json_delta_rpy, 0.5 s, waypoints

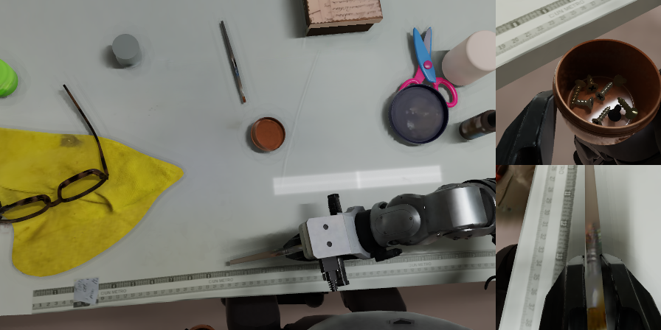R 128 82 23, -22 69 -69, 98 17 -14, 9. L 1 206 4, 72 -50 -49, -57 -82 1, 48. Camera 150 200 698, 14 -8 -99, 0 -100 9

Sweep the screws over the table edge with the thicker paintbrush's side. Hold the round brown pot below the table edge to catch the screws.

{"right": {"position": {"x": 19.9, "y": -20.1, "z": -8.0}, "rotation": {"roll": 3.2, "pitch": -2.3, "yaw": -0.9}, "grip": 0.00}, "left": {"position": {"x": 80.0, "y": 4.7, "z": 30.0}, "rotation": {"roll": 0.2, "pitch": -1.4, "yaw": -0.9}, "grip": 0.47}}
